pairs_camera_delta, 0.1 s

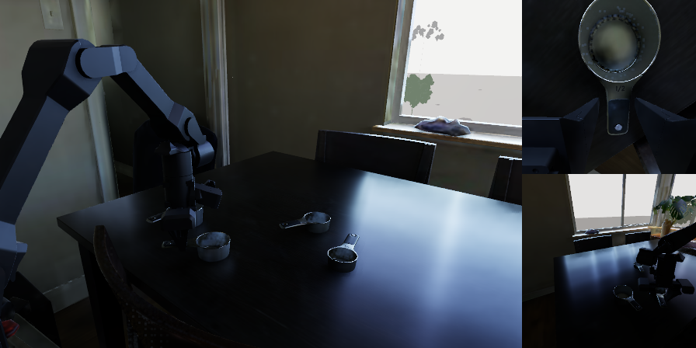R -164 141 731, 2 97 22, 17 22 -96, 43. Camera 405, 0 -95 -32

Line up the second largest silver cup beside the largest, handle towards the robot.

position x=+0 y=+5 z=+1 rotation rx=+0.0 ry=-0.1 rz=+0.0 grip=-32
